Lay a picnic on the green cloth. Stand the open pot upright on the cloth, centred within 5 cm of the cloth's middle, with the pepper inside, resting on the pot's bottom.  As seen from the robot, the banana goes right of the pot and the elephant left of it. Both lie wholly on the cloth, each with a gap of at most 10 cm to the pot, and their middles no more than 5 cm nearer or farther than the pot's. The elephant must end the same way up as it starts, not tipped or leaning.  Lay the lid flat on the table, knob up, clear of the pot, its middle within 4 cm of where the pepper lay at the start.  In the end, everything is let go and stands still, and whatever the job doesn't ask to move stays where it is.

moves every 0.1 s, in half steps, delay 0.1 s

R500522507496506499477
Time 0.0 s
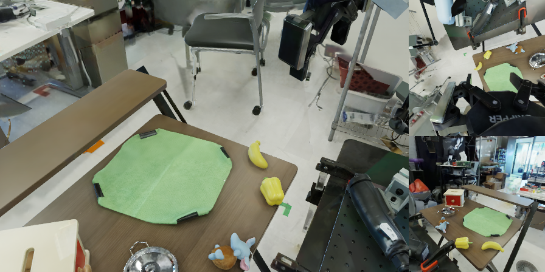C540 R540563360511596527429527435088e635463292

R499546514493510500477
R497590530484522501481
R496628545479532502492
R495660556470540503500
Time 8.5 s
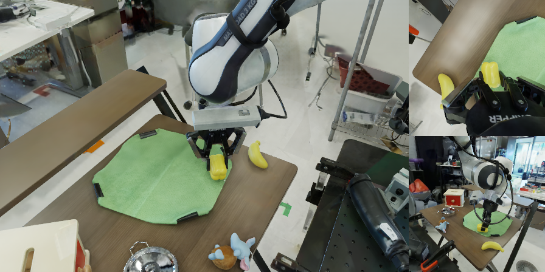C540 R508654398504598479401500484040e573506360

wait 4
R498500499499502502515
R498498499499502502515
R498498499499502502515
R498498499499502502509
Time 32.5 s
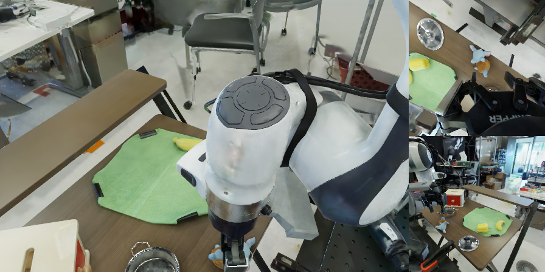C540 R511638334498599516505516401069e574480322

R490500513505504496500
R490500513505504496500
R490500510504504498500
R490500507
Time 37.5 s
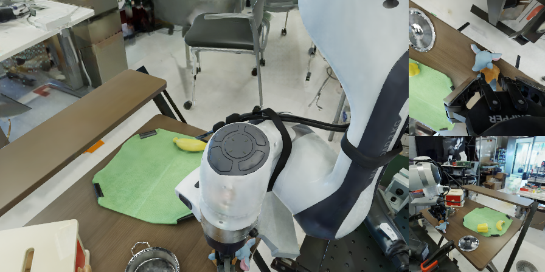C540 R510656339499598519504519402033e561493323

R491458508500504500490
R459438534500516500490
R429424557498526499490
R397428583497536500490
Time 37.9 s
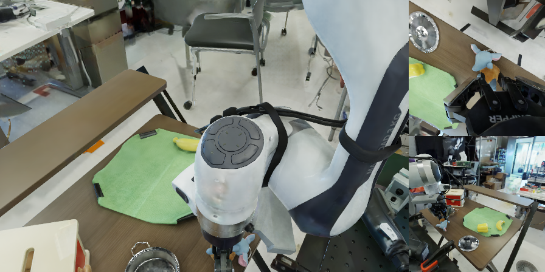C540 R508652341501598520499520402033e563491324

R374440600497540500490
R363466605496542502490
R356488604496544502490
R351516601494544501490
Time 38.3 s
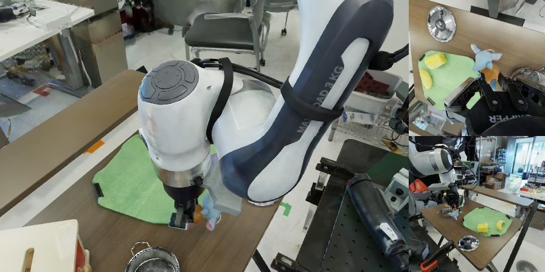C540 R492641356505598521477521405033e565491330

R348536601493546500490
R348554598493544500490
R349564597493544502490
R372572579493538502490
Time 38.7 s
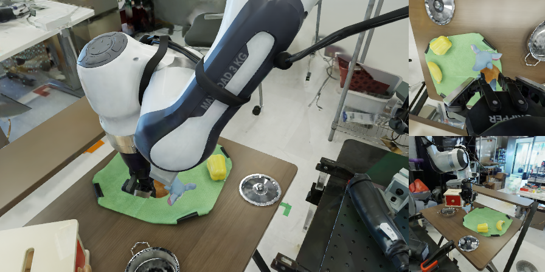C540 R474640371510598519456522413033e558503335

R395578563495532504490
R423574542495522504490
R444568528495514504490
R462554517496508502490
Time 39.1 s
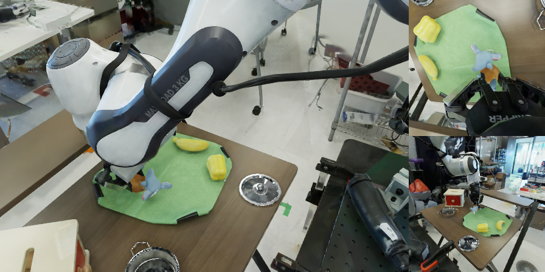C540 R462648380512598517444521420033e552521338

R473542509496506502490
R479528504496504502490
R484518501495504504490
R486512499495502504490
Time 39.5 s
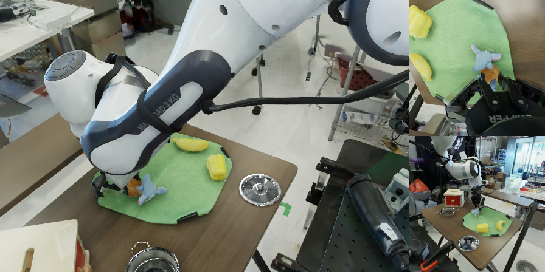C540 R459653381513598517443521421033e550529339

R488510499496502502490
R490510497496502502490
R491512498496502502490
R492512497
